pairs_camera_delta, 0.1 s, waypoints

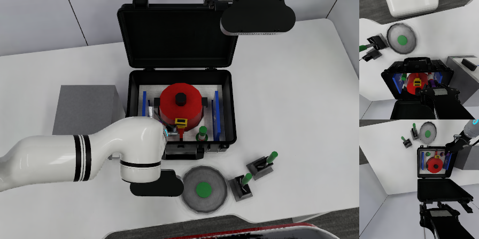R 89 -228 609, -1 -6 100, -100 1 -1, 47. L -50 19 757, 1 -9 100, -100 1 1, 19. Camera 827, 0 -42 -91

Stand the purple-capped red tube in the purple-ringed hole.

R: position x=+0 y=+0 z=+0 grip=+1 | L: position x=-3 y=+0 z=+1 rotation rx=+0.2 ry=-0.5 rz=+0.0 grip=-19
